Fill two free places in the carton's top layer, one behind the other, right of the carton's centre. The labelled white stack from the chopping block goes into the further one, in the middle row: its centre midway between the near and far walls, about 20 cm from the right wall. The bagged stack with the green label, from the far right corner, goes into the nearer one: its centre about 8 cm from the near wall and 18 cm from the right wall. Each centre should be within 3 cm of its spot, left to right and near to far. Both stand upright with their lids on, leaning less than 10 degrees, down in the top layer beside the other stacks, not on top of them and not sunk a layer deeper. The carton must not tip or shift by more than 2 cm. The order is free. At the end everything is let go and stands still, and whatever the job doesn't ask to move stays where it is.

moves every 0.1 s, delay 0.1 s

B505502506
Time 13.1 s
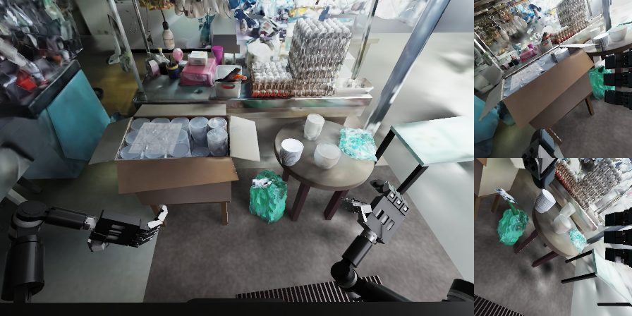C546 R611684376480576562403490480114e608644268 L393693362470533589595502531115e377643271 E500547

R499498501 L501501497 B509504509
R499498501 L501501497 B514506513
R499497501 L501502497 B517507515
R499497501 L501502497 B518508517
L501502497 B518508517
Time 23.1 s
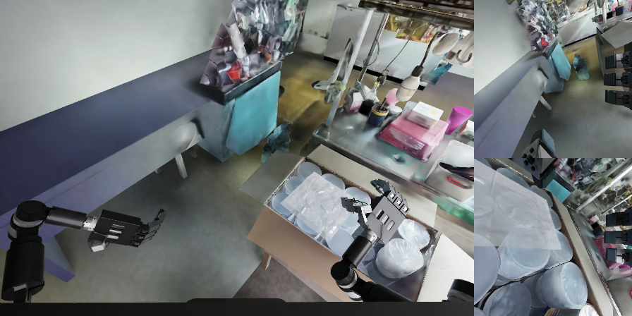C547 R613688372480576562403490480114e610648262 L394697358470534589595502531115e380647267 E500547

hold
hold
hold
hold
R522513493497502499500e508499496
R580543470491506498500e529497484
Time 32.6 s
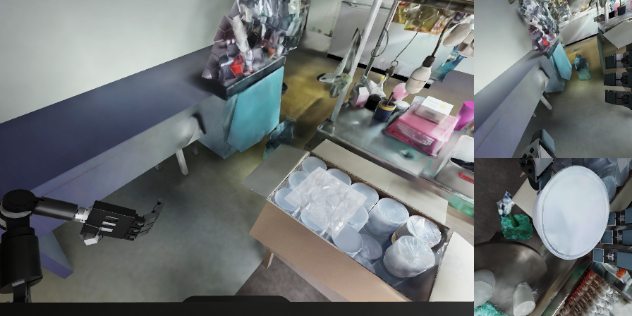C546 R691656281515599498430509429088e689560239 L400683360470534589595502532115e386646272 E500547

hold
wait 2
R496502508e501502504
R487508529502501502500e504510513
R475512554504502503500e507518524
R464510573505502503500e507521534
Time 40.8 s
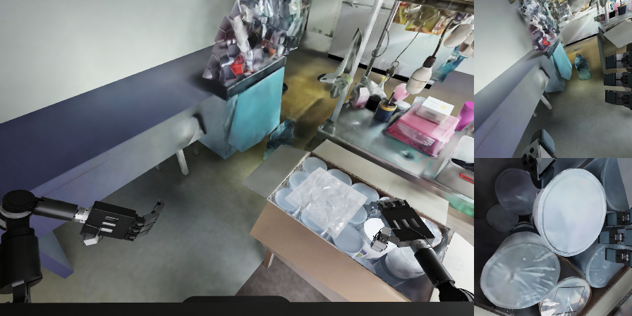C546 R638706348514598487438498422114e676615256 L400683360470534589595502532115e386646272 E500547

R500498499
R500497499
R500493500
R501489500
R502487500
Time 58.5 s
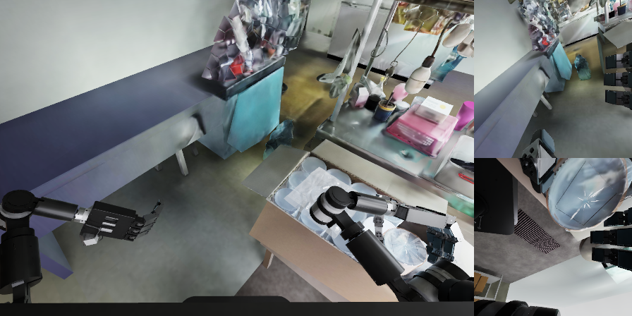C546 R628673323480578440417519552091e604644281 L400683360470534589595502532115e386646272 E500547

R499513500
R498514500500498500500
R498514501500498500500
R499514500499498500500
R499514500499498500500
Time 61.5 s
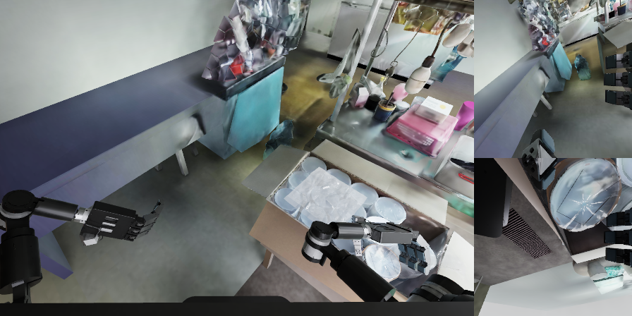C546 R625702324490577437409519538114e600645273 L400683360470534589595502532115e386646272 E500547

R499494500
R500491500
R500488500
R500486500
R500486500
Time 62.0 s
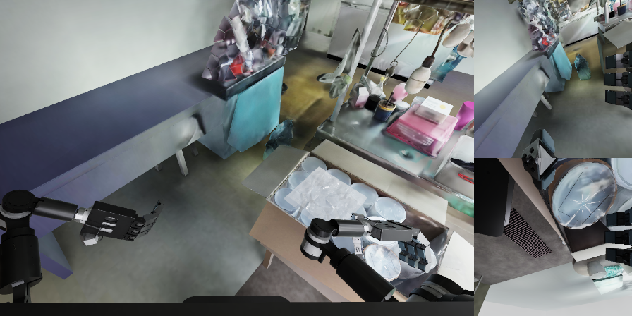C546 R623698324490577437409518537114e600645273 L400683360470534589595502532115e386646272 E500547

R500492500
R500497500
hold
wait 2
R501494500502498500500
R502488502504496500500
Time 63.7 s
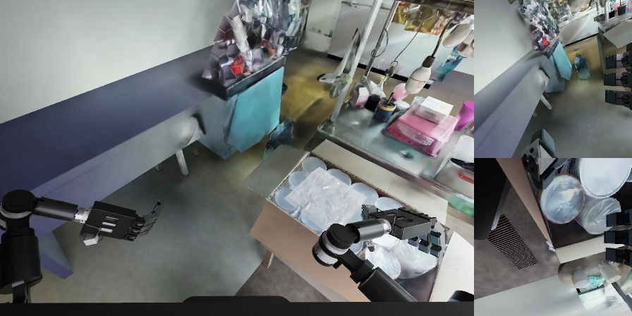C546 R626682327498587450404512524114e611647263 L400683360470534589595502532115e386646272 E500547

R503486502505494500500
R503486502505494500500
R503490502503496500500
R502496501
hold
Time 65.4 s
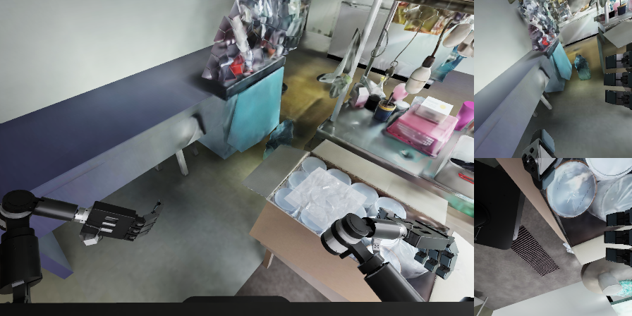C546 R628684319473585455412497547114e610646263 L400683360470534589595502532115e386646272 E500547

R499510491498511506500
R499510490498510506500
R500510497499509505500
R502511505499507504500
R502511508500506504500
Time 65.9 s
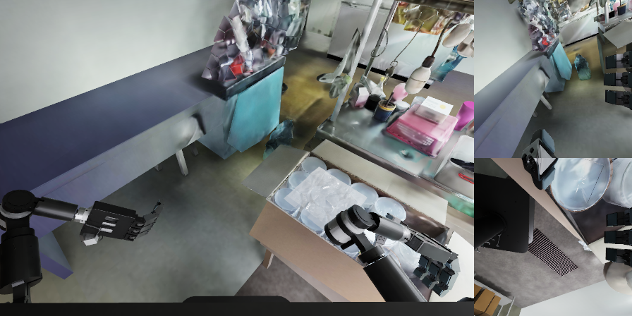C546 R628690316457580459422491562114e608646266 L400683360470534589595502532115e386646272 E500547

R502510507500506504500
R502509506500505503500
R501506505500503502500
R500506503500503502500
R500507503500504502500
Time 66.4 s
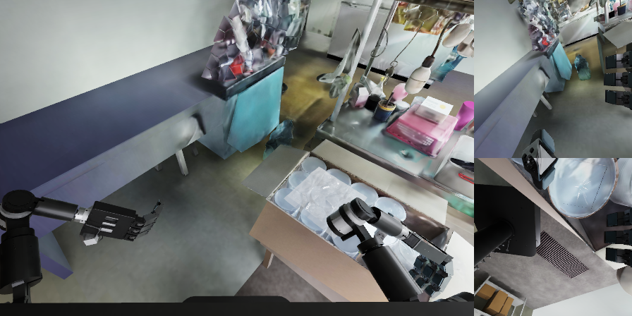C546 R628695319449577463429486569114e607645270 L400683360470534589595502532115e386646272 E500547

R499507502500504502500
R499506502501503502500
R500505502501502501500
R500505502500502501500
R498503502
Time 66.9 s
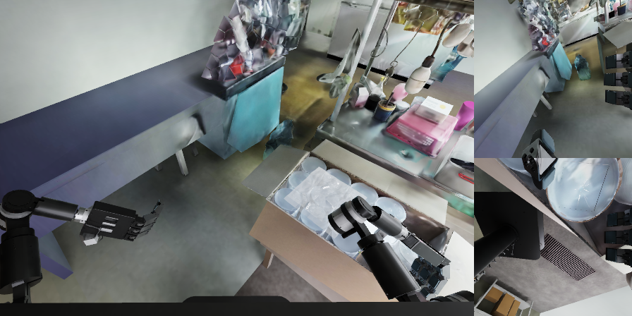C546 R628698320445576466433484573114e606645272 L400683360470534589595502532115e386646272 E500547

R497502503
R497501503
R497500503
R498500502
R498500502
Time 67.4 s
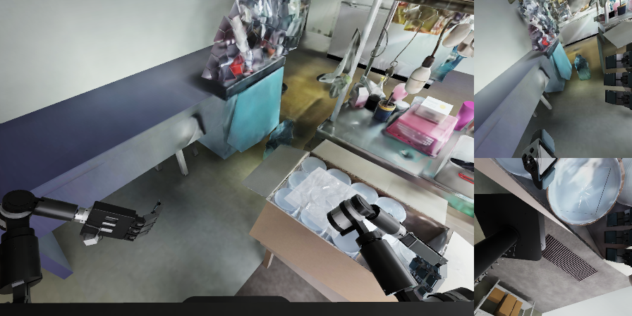C546 R627699321444576467434484574114e605645273 L400683360470534589595502532115e386646272 E500547

R498500502
R498500502
R498500502
R498499502
R498499502
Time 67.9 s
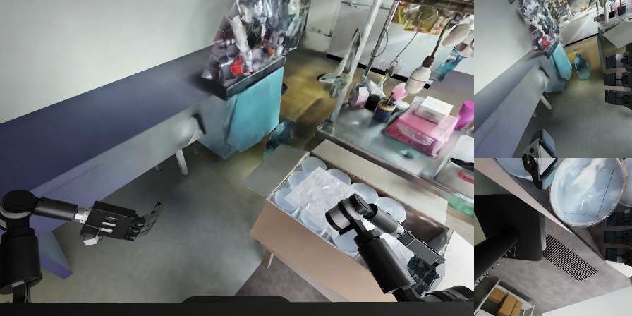C546 R626699322444576467434484574114e605645274 L400683360470534589595502532115e386646272 E500547

hold
R499500501
R498500501
R498500502
R498500502
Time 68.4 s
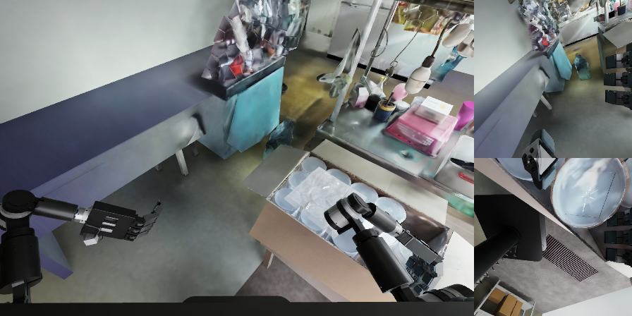C546 R626700323444576467434484574114e604645275 L400683360470534589595502532115e386646272 E500547

R498500502
R498500502
hold
hold
hold
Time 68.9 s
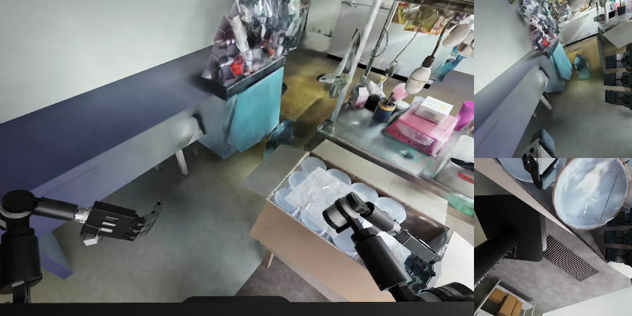C546 R625700323444576467434484574114e603644275 L400683360470534589595502532115e386646272 E500547

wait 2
R499499501
R498499502
R498500502
R498500501
R498500501
R498500502
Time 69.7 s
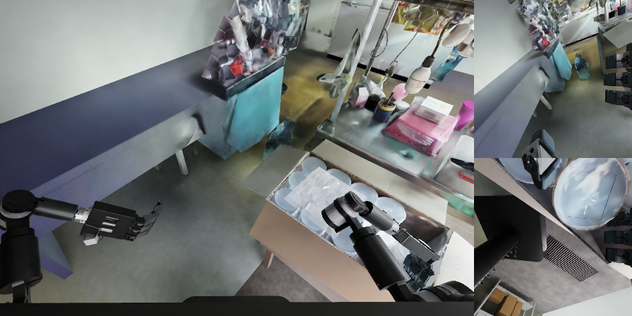C546 R624700324444576467434484574114e603644276 L400683360470534589595502532115e386646272 E500547

R498499501
R498499501
R498500502
R498500502
R498500502
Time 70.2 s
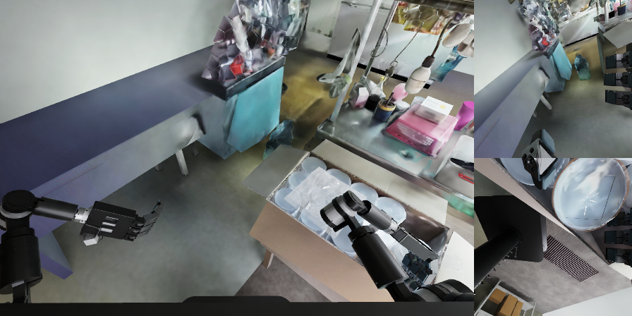C546 R623700325444576467434484574114e602644277 L400683360470534589595502532115e386646272 E500547

R498500501
R498500501
R498500502
hold
hold
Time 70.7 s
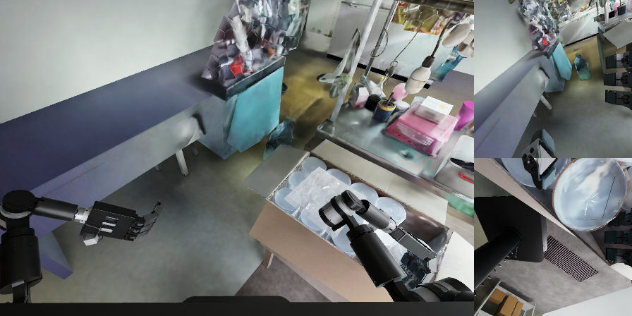C546 R622700326444576467434484574114e601644277 L400683360470534589595502532115e386646272 E500547

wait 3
R504499497
R507499493
R508498493
R508496493
R504491495500499499500
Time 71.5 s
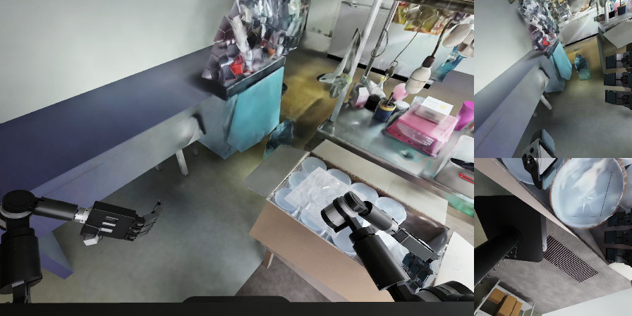C546 R624699324444576467434483573114e602644276 L400683360470534589595502532115e386646272 E500547

R501488497500498499500
R500486498500497499500
R500486498499497498500
R500486498499497498500
R499485498500497498500
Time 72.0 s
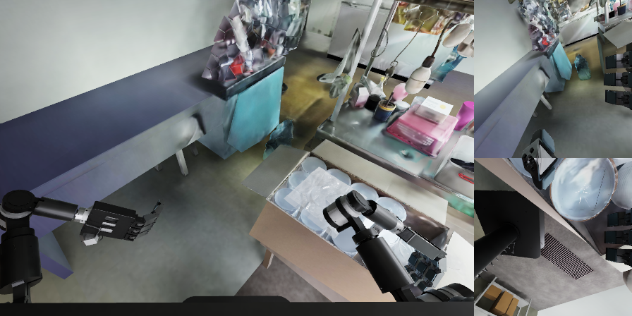C546 R624693322447577464430485570114e604645274 L400683360470534589595502532115e386646272 E500547

R500491498
R502492502501496498500
R503489505501493496500
R503487505501492494500
R503490504501494496500
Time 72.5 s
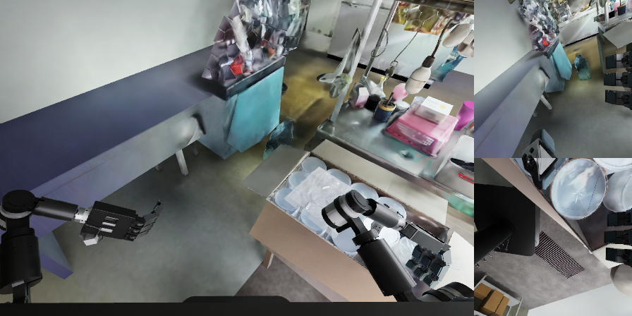C546 R625687323454580460424488564114e605645274 L400683360470534589595502532115e386646272 E500547

R503490504501494496500
R503488505501492495500
R503487506501491495500
R503490504501493496500
R503490504501494496500
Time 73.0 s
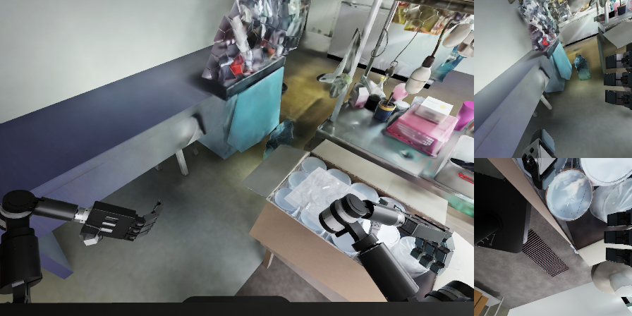C546 R626681326466583456415493553114e607645272 L400683360470534589595502532115e386646272 E500547

R504488505501493495500
R504487506501491495500
R503490504501493496500
R502495502501497498500
R500499500
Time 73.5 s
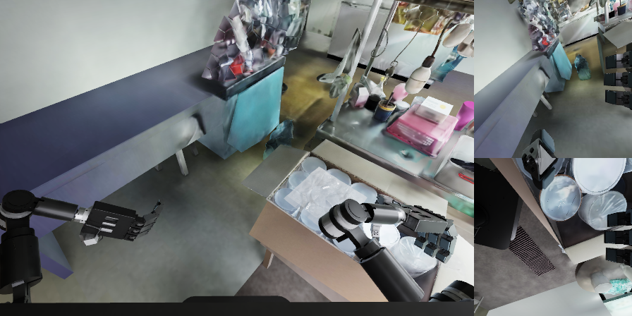C546 R627676328478586455409499542114e609646271 L400683360470534589595502532115e386646272 E500547

hold
hold
hold
hold
hold
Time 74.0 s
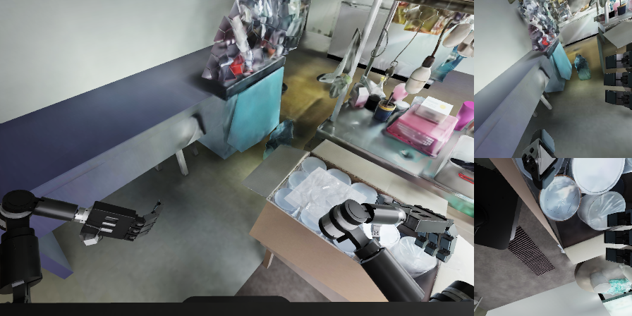C546 R628676328478586455409499542114e609646271 L400683360470534589595502532115e386646272 E500547

hold
hold
hold
hold
hold
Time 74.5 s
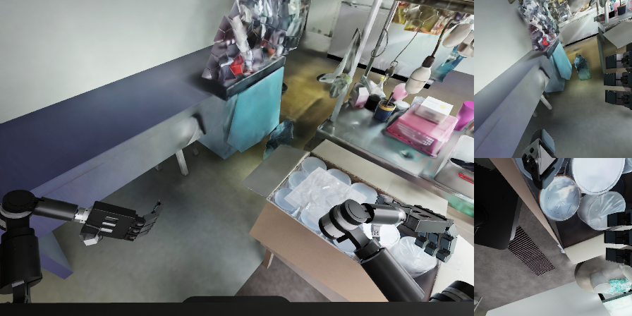C546 R628676328478587455409499542114e609646271 L400683360470534589595502532115e386646272 E500547

hold
hold
hold
hold
hold
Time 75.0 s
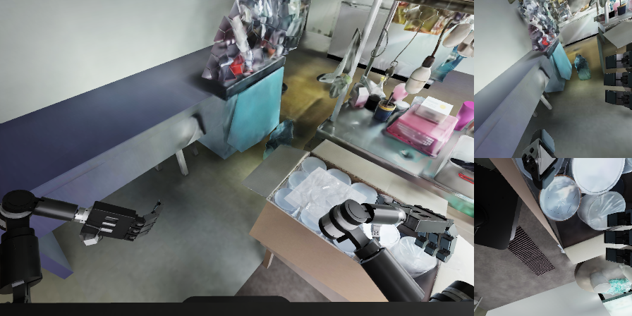C546 R628676328478587455409499542114e609646271 L400683360470534589595502532115e386646272 E500547

done
